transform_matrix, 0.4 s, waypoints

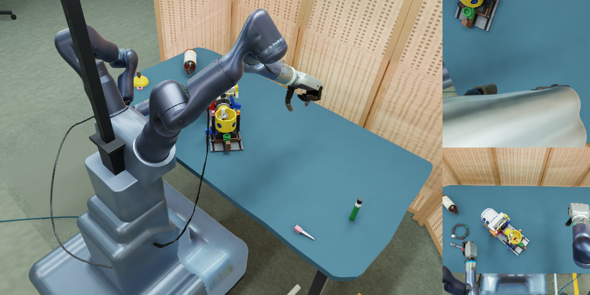R 462 -280 287, 5 17 -98, 96 -29 0, 55, tips -13 84 129, -27 129 150, -30 77 98, -43 78 81, -58 81 72. L 340 331 32, 16 68 -72, 97 -23 1, 42, tips -2 88 123, 15 121 149, 17 78 90, 32 83 76, 51 85 69. Camera -399 -758 994, 52 50 -69, 70 -71 1
right matrix: 0.288 0.956 0.051 0.462 0.941 -0.292 0.170 -0.280 0.177 -0.001 -0.984 0.287; gripper: 0.055; thumb: -0.013 0.084 0.129; index: -0.027 0.129 0.150; middle: -0.030 0.077 0.098; ring: -0.043 0.078 0.081; little: -0.058 0.081 0.072
left matrix: 0.158 0.974 0.163 0.340 0.700 -0.227 0.677 0.331 0.696 0.008 -0.718 0.032; gripper: 0.042; thumb: -0.002 0.088 0.123; index: 0.015 0.121 0.149; middle: 0.017 0.078 0.090; ring: 0.032 0.083 0.076; little: 0.051 0.085 0.069

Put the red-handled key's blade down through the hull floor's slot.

right gripper: 0.060; thumb: -0.013 0.085 0.128
left matrix: 0.197 0.963 0.186 0.341 0.693 -0.270 0.668 0.350 0.693 -0.003 -0.721 0.008; gripper: 0.040
